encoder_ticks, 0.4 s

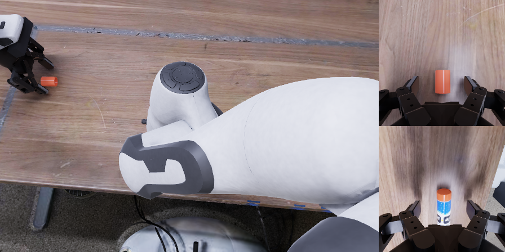R joints 11 32 20 -122 -4 156 72, 492 81 29, -1 17 -99, -100 -9 0, 72. L joints 17 52 4 -80 -32 121 78, 682 408 26, 4 -42 -91, -100 -9 0, 70. Camera 175 -17 814, 46 5 -89, 10 -99 0
2175,2407,2276,663,2004,3820,2864,72,2237,2635,2094,1137,1685,3420,2941,70

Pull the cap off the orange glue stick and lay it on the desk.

2133,2319,2320,649,2047,3742,2839,85,2245,2566,2105,1125,1696,3361,2927,85
